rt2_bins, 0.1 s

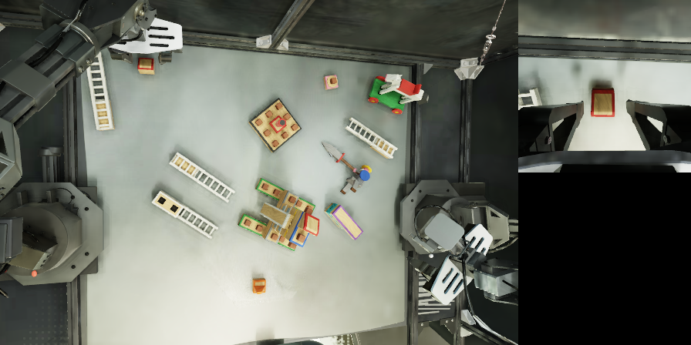R -34 -269 199, -1 2 -100, -74 68 2, 43. L 358 280 44, 1 -2 -100, 4 -100 2, 50. Camera 144 198 711, -3 -24 -97, 1 -97 24

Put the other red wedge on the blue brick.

0 128 128 128 128 128 128 47 128 128 124 128 128 128 21
